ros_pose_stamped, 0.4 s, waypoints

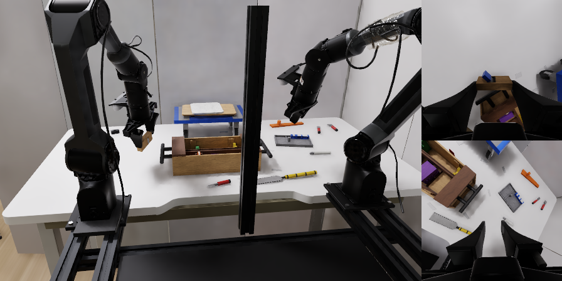R 238 -230 163, 46 0 -89, 59 -75 30, 31. L 285 231 98, 25 -3 -97, 86 -44 24, 67. Camera -617 126 475, 91 -10 -40, -11 -99 0
right_pose: {position: {x: 0.2380, y: -0.2305, z: 0.1627}, orientation: {x: 0.909, y: 0.342, z: 0.224, w: 0.082}}
right_gripper: {position: 0.0310}
left_pose: {position: {x: 0.2848, y: 0.2309, z: 0.0981}, orientation: {x: 0.844, y: 0.522, z: 0.099, w: 0.078}}
left_gripper: {position: 0.0674}

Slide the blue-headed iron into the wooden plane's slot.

right_pose: {position: {x: 0.2329, y: -0.2538, z: 0.1403}, orientation: {x: 0.957, y: 0.218, z: 0.192, w: 0.013}}
right_gripper: {position: 0.0317}
left_pose: {position: {x: 0.2933, y: 0.2611, z: 0.0762}, orientation: {x: 0.755, y: 0.655, z: 0.033, w: 0.026}}
left_gripper: {position: 0.0269}
